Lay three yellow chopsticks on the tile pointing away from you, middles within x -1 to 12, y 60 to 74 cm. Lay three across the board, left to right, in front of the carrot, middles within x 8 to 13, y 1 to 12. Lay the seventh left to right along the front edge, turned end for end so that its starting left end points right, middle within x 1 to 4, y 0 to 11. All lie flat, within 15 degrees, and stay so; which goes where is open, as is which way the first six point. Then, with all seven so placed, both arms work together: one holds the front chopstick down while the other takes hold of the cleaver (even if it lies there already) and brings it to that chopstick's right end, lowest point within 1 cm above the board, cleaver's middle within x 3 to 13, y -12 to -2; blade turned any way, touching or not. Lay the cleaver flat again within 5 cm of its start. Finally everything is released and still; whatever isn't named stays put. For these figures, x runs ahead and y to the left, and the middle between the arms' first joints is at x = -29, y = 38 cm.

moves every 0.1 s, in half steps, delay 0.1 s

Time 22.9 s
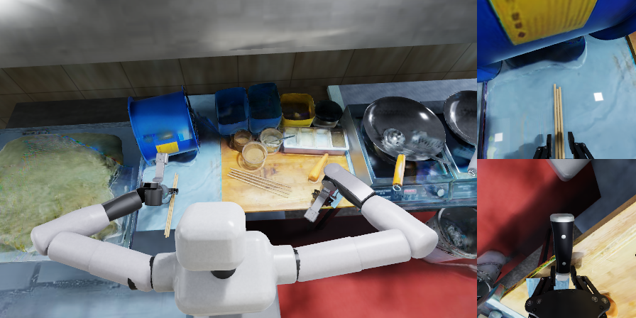C560 R583797368506600506419501559025e610691300 L420791382502590544600499497029e363702305

R530494497502474501490
R532494498502474499490
R530494497502474499490e500494484
R530496495501476498490e503500482
R525496498502476501490
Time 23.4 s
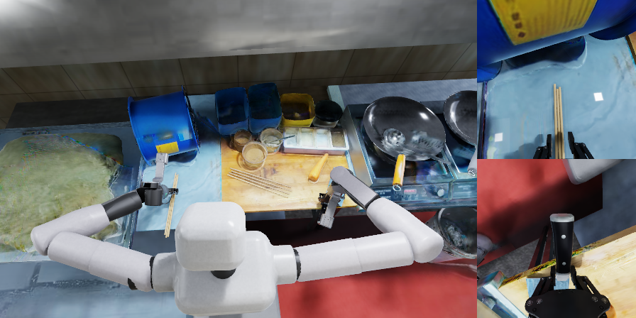C560 R588796365505600507408501539025e610688297 L420791382502590544600499497029e363702305

R527496499502474501490
R521496499502486499490
R510500503
R503502505e506518493
R501504504e508522494
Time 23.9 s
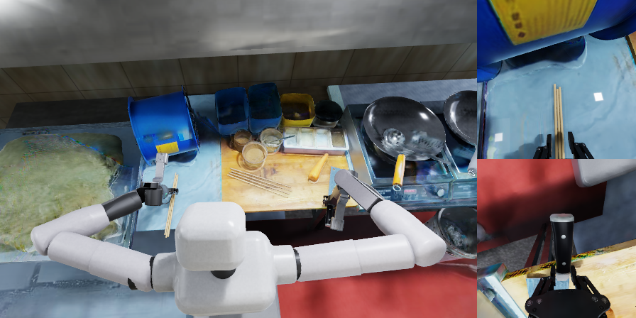C560 R593797364504600509404501527025e610687295 L420791382502590544600499497029e363702305

R498500506501500502516
R499498502499500502516
R499486502500500500515
R501474502
R501468502
